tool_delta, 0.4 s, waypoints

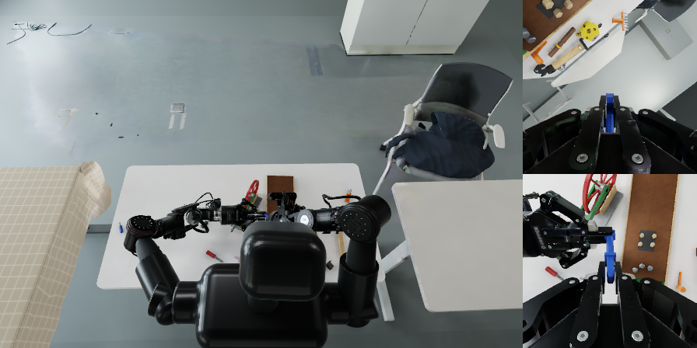R 49 1005 442, -19 89 40, 98 16 11, 14. L 24 1065 498, 98 17 11, 2 -63 78, 10. Camera 1267, 1 84 54, 100 -2 0

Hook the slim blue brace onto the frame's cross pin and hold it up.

R500500500500500500487 L500500500500500500490
